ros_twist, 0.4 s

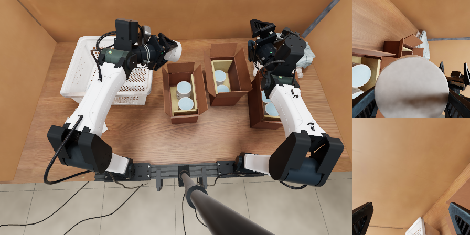R 460 -258 326, 96 26 -9, -2 -28 -96, 90. L 405 44 300, 47 -74 -48, 12 -48 87, 72. Camera -27 33 790, 34 -1 -94, -3 -100 0

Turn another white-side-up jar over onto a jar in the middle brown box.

right_twist: {linear: {x: -0.069, y: 0.090, z: 0.090}, angular: {x: -0.13, y: -0.60, z: 0.42}}
right_gripper: {position: 0.091}
left_twist: {linear: {x: -0.098, y: -0.082, z: 0.061}, angular: {x: -0.53, y: 0.32, z: -0.25}}
left_gripper: {position: 0.032}
